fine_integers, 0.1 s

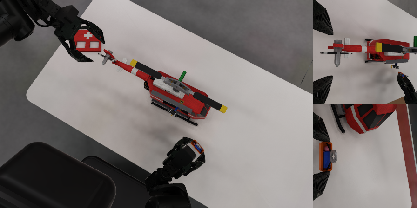R 366 -184 50, 72 -27 -64, -35 -94 0, 56. L 468 282 178, 3 -72 -70, -100 -4 0, 76. Camera 168 -121 1179, 23 13 -97, 49 -87 0
36634,-18434,4978,26728,-4863,12538,5597,46821,28197,17814,17929,-17177,7522,7619

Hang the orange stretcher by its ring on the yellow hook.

36605,-18543,5164,26715,-4858,12519,1478,46849,28210,17831,17941,-17180,7528,7642
